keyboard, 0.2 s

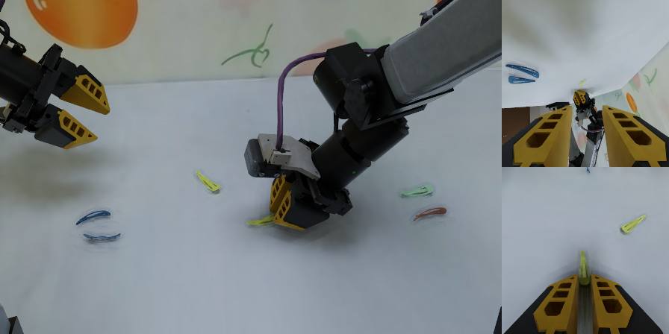R 39 516 369, -62 77 -15, -18 4 98, 12. L -199 434 451, 73 69 0, 23 -24 94, 35. Camera 530, 0 76 65, 100 0 0

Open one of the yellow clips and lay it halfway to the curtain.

R> a5 r18 w36 e7 l1 x12 L> d26 w6
